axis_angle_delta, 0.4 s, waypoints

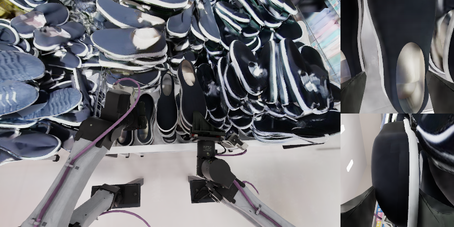R 273 -115 303, 99 -13 7, 7 -3 -100, 42. L 297 112 184, 51 -19 -84, -5 -98 19, 71. Camera 109 -5 764, 35 -4 -94, -5 -100 3

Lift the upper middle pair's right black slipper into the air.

right position: 0.2 -0.5 -1.4; rotation: 0.46 0.12 -0.88 3.4; gripper: 2.7
left position: 0.8 -0.1 1.7; rotation: -0.20 -0.47 0.86 4.5; gripper: 7.2
